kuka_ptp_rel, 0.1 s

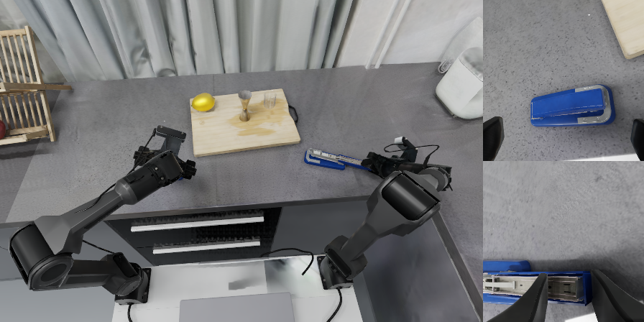R joints -59 93 -53 54 62 -59, 286 -456 24, 63 30 -71, -29 -76 -58, 35. L joints -49 75 -60 39 68 -43, 280 180 124, 61 22 -76, -15 -91 -39, 99. Camera -177 -13 781, 56 -3 -83, -7 -100 -1

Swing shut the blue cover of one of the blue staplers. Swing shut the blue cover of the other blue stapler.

R: PTP_REL {A1 -0.12, A2 0.03, A3 -0.07, A4 -0.04, A5 -0.07, A6 0.17}
R: GRIP(34.2)
L: GRIP(99.8)
